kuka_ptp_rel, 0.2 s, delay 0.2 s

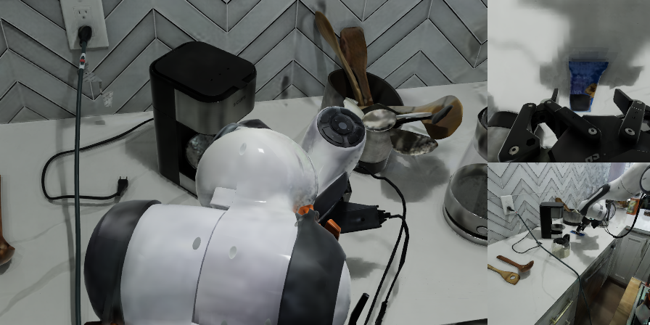R joints -18 16 -5 -117 27 155 -50, 628 -252 24, 39 1 -92, -7 100 -1, 88. Camera -152 -35 879, 73 -10 -68, -12 -99 1

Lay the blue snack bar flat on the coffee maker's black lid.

PTP_REL {A1 -0.04, A2 -0.03, A3 0.00, A4 -0.05, A5 0.03, A6 0.01, A7 -0.07}
GRIP(87.8)
